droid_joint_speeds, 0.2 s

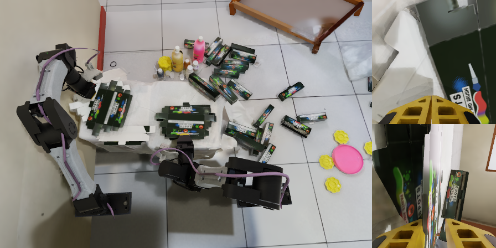R joints 74 113 44 14 64 -39, 242 -14 31, 94 -1 -35, 35 1 94, 18. L joints 10 136 119 -76 3 41, 446 382 39, -4 -5 -100, -51 -86 6, 0. Camera 33 -8 846, 31 -2 -95, -5 -100 0

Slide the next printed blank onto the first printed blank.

[-0.13, -0.11, 0.19, -0.62, -0.45, 0.17, 0.68, 0.00, 0.00, -0.09, 0.09, 0.00, 0.00, 1.00]
